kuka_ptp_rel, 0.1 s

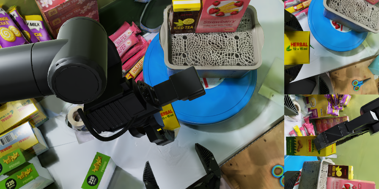R joints 30 -22 26 -149 -3 34 -4, 354 -11 225, 82 50 -27, 52 -86 0, 108. L joints -96 36 -86 -108 128 70 38, 402 19 260, 19 -31 -93, -85 -52 0, 65. Camera 218 28 997, 30 6 -95, 19 -98 0

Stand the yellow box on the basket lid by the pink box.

R: PTP_REL {A1 -1.53, A2 0.67, A3 0.23, A4 1.23, A5 -0.19, A6 0.24, A7 0.42}
R: GRIP(71.6)
L: GRIP(24.6)
